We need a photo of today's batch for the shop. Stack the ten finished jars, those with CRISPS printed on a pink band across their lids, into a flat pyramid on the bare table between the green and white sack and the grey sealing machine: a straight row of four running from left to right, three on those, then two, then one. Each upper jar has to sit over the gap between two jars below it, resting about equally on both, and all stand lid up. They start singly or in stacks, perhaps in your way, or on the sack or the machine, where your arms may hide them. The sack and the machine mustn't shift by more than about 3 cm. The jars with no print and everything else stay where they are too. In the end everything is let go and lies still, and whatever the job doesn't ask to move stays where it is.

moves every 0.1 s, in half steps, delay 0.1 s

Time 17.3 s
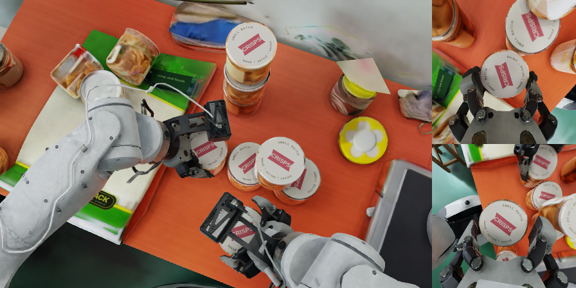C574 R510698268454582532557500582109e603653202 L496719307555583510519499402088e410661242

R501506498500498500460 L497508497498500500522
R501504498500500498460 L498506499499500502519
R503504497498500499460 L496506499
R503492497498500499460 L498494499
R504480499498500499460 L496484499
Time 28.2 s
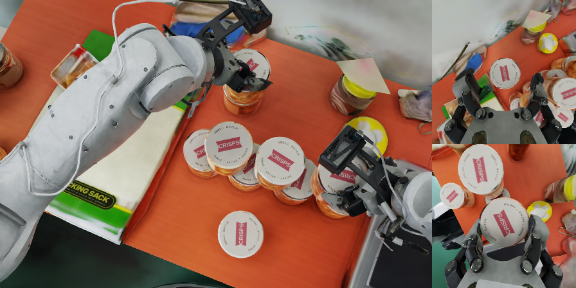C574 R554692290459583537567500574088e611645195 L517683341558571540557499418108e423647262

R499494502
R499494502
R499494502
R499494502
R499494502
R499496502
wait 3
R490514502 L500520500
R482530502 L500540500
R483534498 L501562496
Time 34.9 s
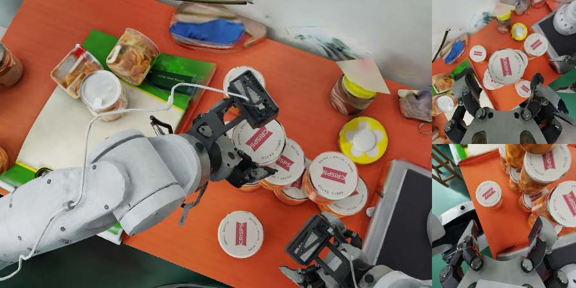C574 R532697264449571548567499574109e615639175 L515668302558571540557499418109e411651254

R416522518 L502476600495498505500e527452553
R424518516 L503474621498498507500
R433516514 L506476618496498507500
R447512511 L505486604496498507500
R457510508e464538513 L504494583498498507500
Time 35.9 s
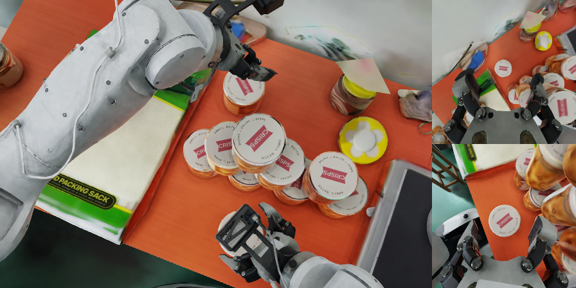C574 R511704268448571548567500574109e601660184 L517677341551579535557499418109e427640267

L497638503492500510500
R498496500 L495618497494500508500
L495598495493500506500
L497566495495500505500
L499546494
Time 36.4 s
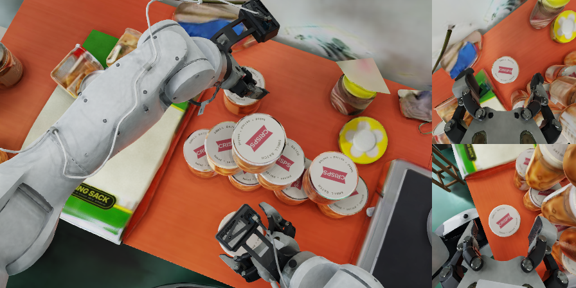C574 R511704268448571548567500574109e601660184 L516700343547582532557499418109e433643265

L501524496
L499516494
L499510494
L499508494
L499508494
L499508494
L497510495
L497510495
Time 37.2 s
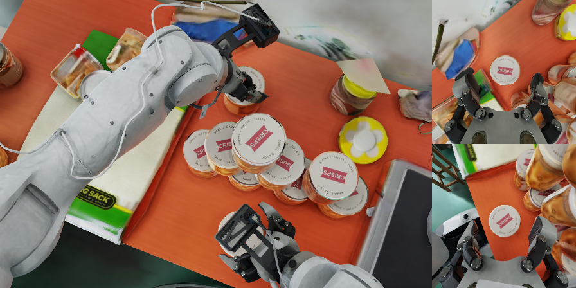C574 R511704268448571548567500574109e601660184 L517704342546583531557499418109e434643265

L497506497
L498506499
L498506499
L498506499
L500504498
L500504498
L500504498
L500504498
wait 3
R500520500
R500540500
R501564496
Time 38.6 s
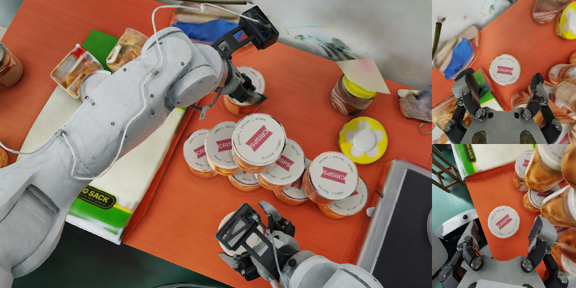C574 R511705269448570549567499574109e601660184 L516705342546583531557499418109e434644265

R501572494
R501560494
R501544494
R499526496
R499518496
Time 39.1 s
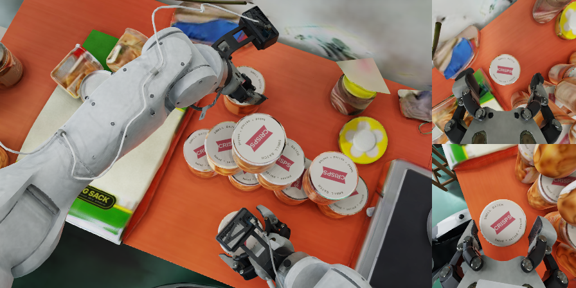C574 R511718269448570548568500574109e599662183 L516705342546583531557499418109e434644265

R499508496500500500460
R499506496500500500460
R499504496498500500460
R501504498498500500460
R501494498500500500460
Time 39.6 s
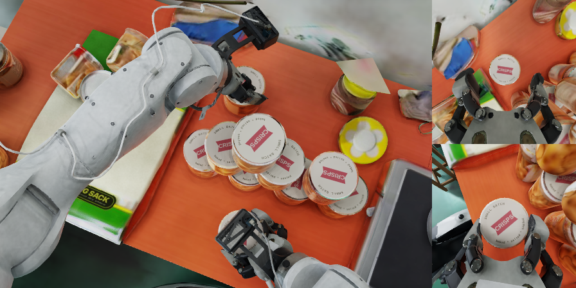C574 R511719269447570548568500574088e598662182 L516705342546583531557499418109e434644265

R501484498500500498460
R500454498
R500428502
R499396506
R501380506
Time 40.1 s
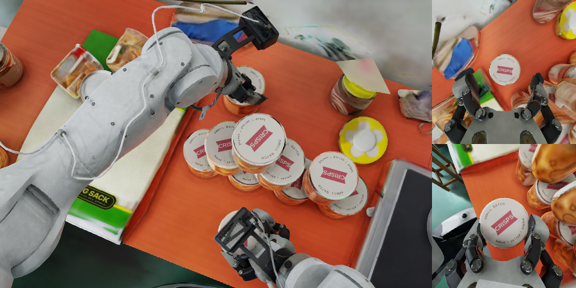C574 R511707268448572547568501573088e600660183 L516705342546583531557499418109e434644265

R510374506e511488512
R522380505e513486511
R553400506
R578416506
R602440514
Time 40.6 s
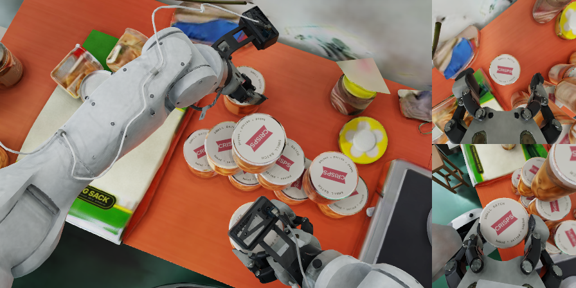C574 R520680268447571547567502574088e606654185 L516705342546583531557499418109e434644265

R608450521
R596458547
R577460572
R549458593
R530460606
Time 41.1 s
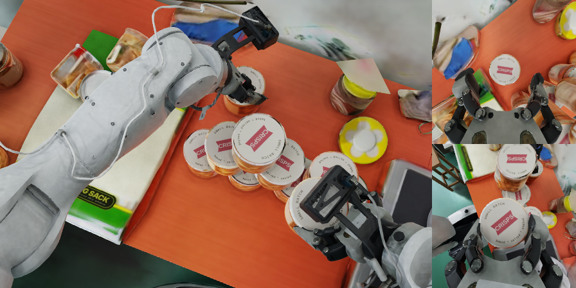C574 R540669280448572547567500574088e613644185 L516705342546583531557499418109e434644265

R513482589
R509502572
R507520537
R504524517
R499516504
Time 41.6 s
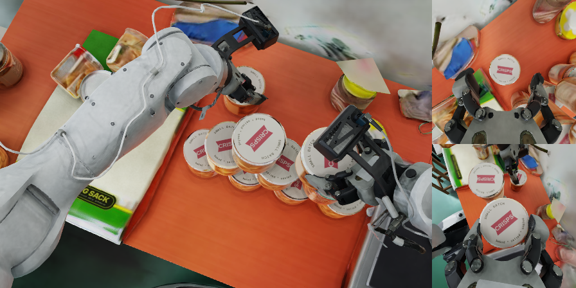C574 R542670295448571548568499574088e608649197 L516705342546583531557499418109e434644264

R498508500
hold
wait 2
R492516502 L500518500
R483530504 L500538500
R482534500 L499560496
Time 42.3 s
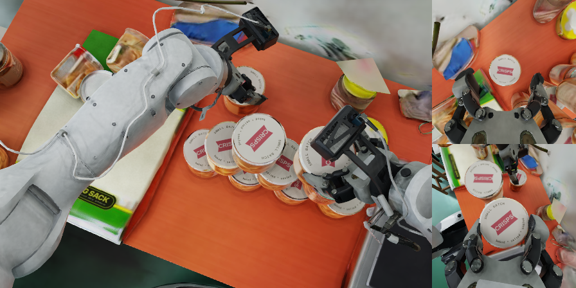C574 R541673295448571548568499574088e607650197 L516708342546583531557499418109e435644264

R487526499 L500568498
R496518499 L499556496
R498512500 L498540499
R500506500500500500522 L500522500
R500502500500500502522 L500512500
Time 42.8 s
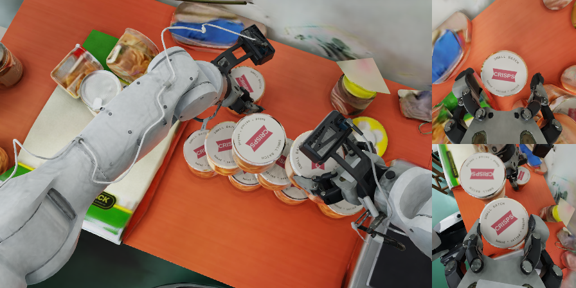C574 R539677295448571548568500574089e606652197 L516719342546583531557499418109e439646263

R500502500500500500519 L500504502502500500460
L500502502502500500460
R505494495 L500500500500500500460
R508486492 L498500500500498500460
R519466485 L498488500500498500460
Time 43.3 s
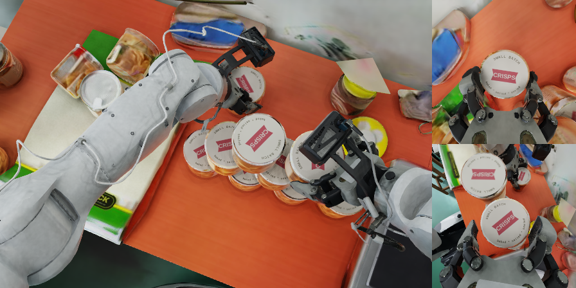C574 R539676295447570548567500574109e607650196 L517720342546583532557500418089e439646263

R526452481 L498476500500500500460
R550452484 L501444504
R568460485 L501418506
R596472487 L504382509501502496490
R611480490 L504362509503506495490
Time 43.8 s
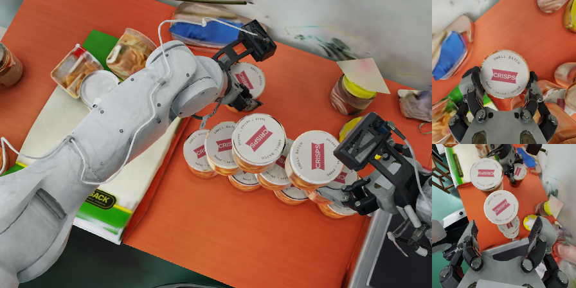C574 R552665290447570548566500575109e613643190 L516708340545584529557498418089e435644264

R605488493 L505348513505508497490e484472518
R587490493 L504350509503510497490e495468520
R558496494 L508348506503510495490
R541498498 L507348504503512497490
R518500498 L509356487503512497490
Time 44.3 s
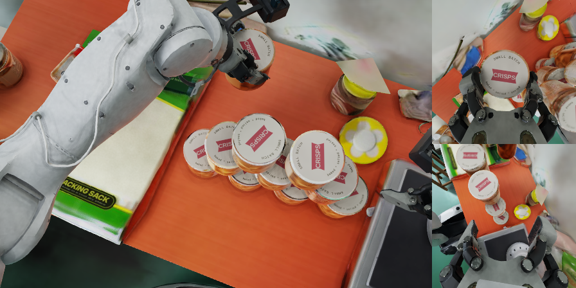C574 R570662289448570548567499574109e618635183 L516674340548584525549498413089e432637269

R508502498 L514364472503512497490
L522398445503510497490
L528424427503510497490e474474510
L535448399501512498490e469482508
L533458389504512501490
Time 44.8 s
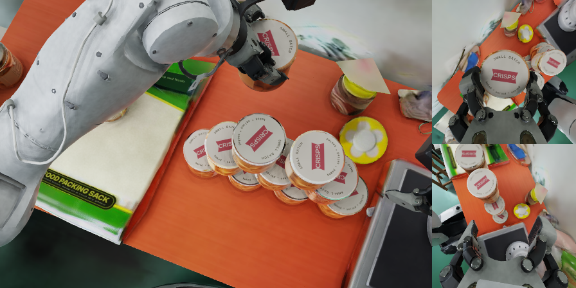C574 R571662289448570548568500574109e618634183 L522652324551583521541498409089e430630272

L537462380504512499490
L536468384502510500490
L529492409502508500490e489482505
L524512430501508498490e483480506
L507522468
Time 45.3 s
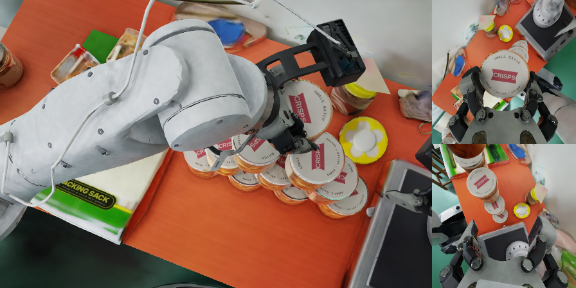C574 R571662289448571548568500574109e618634182 L530648299553583517533499406089e428629272

L503522487
L500514498e488488503
L498504500e489484505
L499494504
L501492504
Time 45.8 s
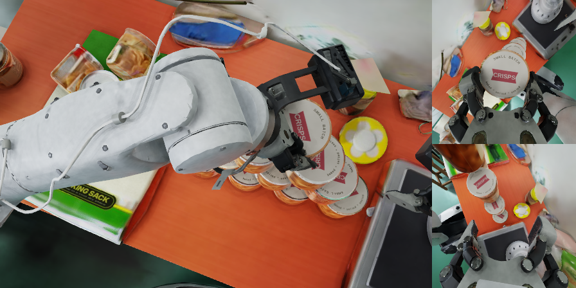C574 R571662289448571548568500574109e618634182 L530652297553583517533499405089e425627272

L500494502
L500492502
L500494502
L500494502
L500494502
L500494502
L500494502
L500494502
L500496502
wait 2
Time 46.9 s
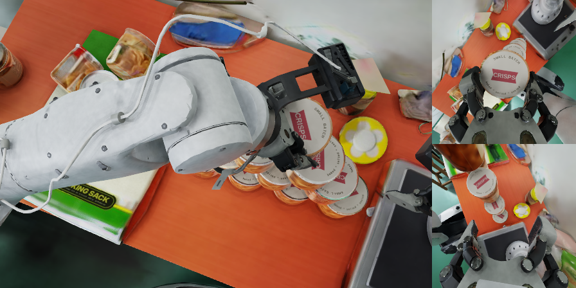C574 R571662289448571548568500574109e618634182 L530651297553583517533499405089e424627273

hold
L500514502
L502528501
L500536498e486490501
L497534497e484482504
L495520503
L498512499
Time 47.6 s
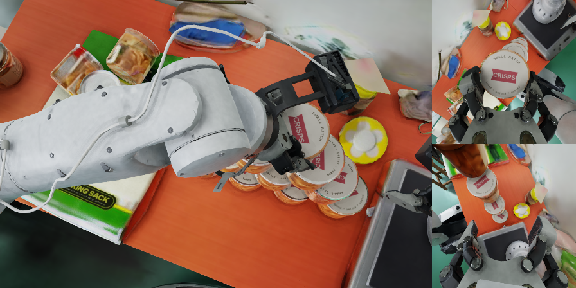C574 R571662289448571548568500574109e618634182 L530657297553583518533499406089e422625273

L500506498500500502521
L500504498500500502521e493476506
L500504500500500500518e493476506
L497504503
L493498498
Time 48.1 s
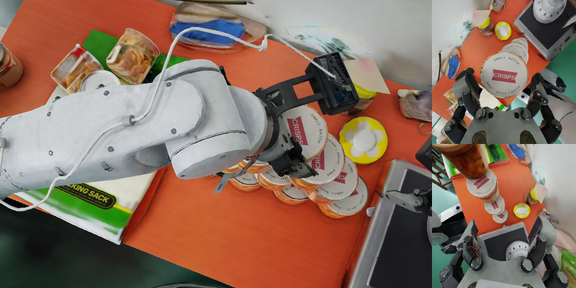C574 R571662289448571548568500574109e618634182 L530657297554583518533499406108e421622273

L488488495
L478468493
L469452491e474460504
L451452502e454456499
L433462514
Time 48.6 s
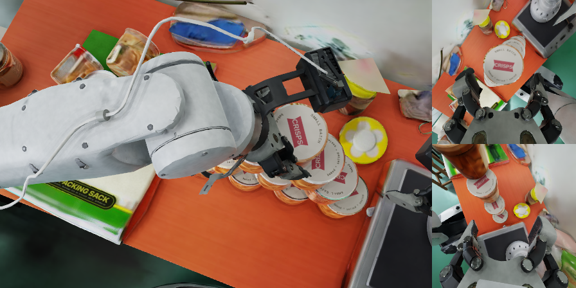C574 R571662289448571548568500574109e618634182 L524649296554583517533498405108e414618273

L412476526
L398480531
L407486531
L422492525e438476472
L448496515e458474481
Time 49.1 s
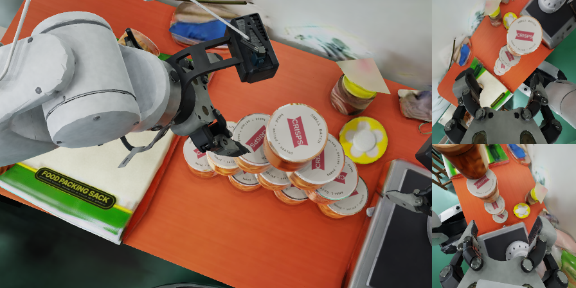C574 R571662289448571548568500574109e618634182 L503643302554582517532498405108e399613268

L464498513
L486502501
L496504499
L500504498
L500504498
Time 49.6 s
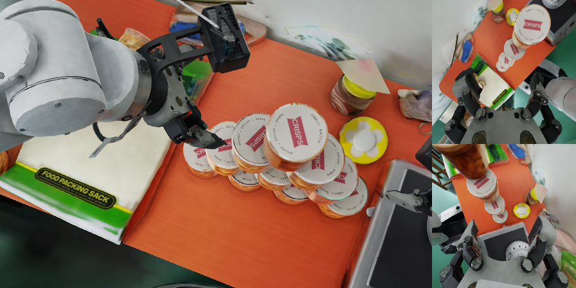C574 R571662289448571548568500574109e618634182 L498642304553583518533499406108e394611266

L500504498
L500504498
L500504498
L500504498
hold
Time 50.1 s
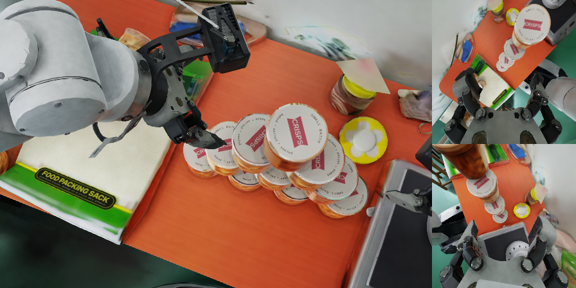C574 R571662289448571548568500574109e618634182 L498642304553583518533499406108e394611266

hold
hold
hold
hold
hold
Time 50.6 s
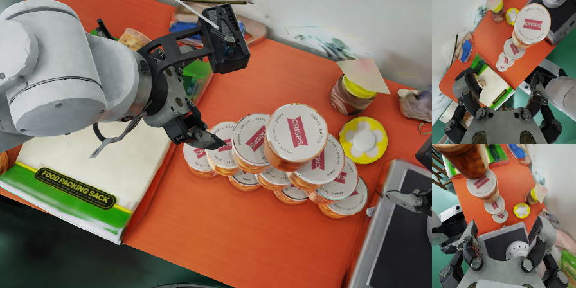C574 R571662289448571548568500574109e618634182 L498643304553583518533499406108e394611266

done
